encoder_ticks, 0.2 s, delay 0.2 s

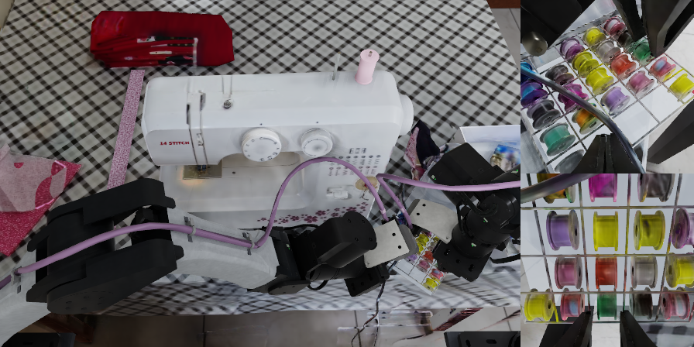R joints 30 76 31 -46 0 -21, 147 -310 36, -1 -1 -100, 78 -63 -1, 16. L joints -76 142 90 20 -1 0, 158 -216 30, 22 -82 -53, -97 -26 -1, 0. Camera -86 4 712, 51 -1 -86, 0 -100 1
2391,2917,2404,1529,2048,1809,16,1185,3666,3070,2281,2039,2046,0

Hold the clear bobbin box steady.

2390,2933,2389,1561,2046,1808,15,1186,3675,3066,2287,2039,2047,0
